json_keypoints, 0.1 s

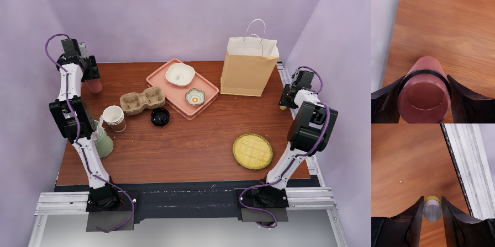R 436 -484 59, 56 -21 -80, -36 -93 -1, 25. L 551 452 138, 62 16 -77, 26 -97 0, 59. Camera -165 15 947, 49 -1 -87, -2 -100 0
{"right": {"points": [368.6, -458.8, 155.0, 444.0, -462.8, 59.0, 427.8, -504.9, 58.6]}, "left": {"points": [475.9, 432.7, 229.7, 560.8, 414.1, 138.0, 540.4, 490.4, 137.6]}}

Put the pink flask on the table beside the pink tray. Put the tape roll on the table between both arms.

{"right": {"points": [368.0, -458.2, 170.3, 441.8, -476.4, 77.0, 434.4, -495.0, 76.9]}, "left": {"points": [472.8, 431.3, 232.5, 550.8, 431.9, 139.2, 540.9, 468.9, 139.0]}}
